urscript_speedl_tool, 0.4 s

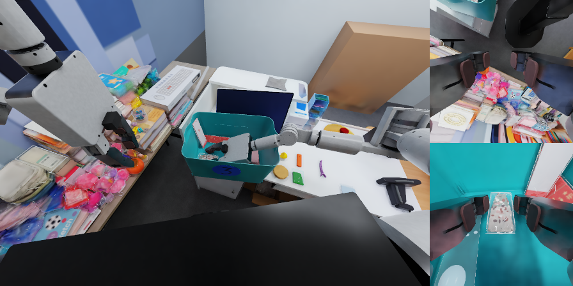R -51 717 409, -78 61 16, 22 3 98, 69. L -278 396 232, -1 100 0, 10 0 -100, 60. Base. Head -9 54. Camera 741, 0 81 58, 100 0 0

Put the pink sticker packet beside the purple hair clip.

speedl(in_tool([0.001, 0.004, 0.004, -0.01, 0.00, 0.00]), a=5) # right
rq_move(122) # right
speedl(in_tool([0.000, 0.000, 0.000, 0.00, 0.00, 0.00]), a=5) # left
rq_move(106) # left
set_base([0.000, 0.000, 0.000])
set_head([0.00, 0.00])
